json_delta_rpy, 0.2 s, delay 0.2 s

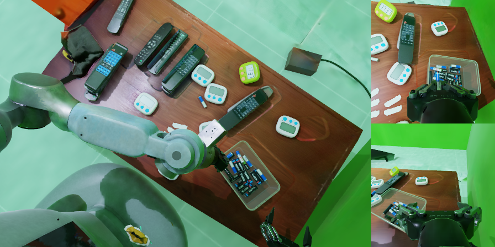R 420 -320 146, 78 24 -58, 28 -96 -3, 103. L 415 -80 119, 32 -31 -90, -12 -95 28, 9. Camera 282 -40 1012, 13 13 -98, 70 -71 0

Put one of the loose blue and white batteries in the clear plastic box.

{"left": {"position": {"x": 3.3, "y": -12.4, "z": -9.9}, "rotation": {"roll": -0.6, "pitch": -0.9, "yaw": -2.1}, "grip": 0.00}}
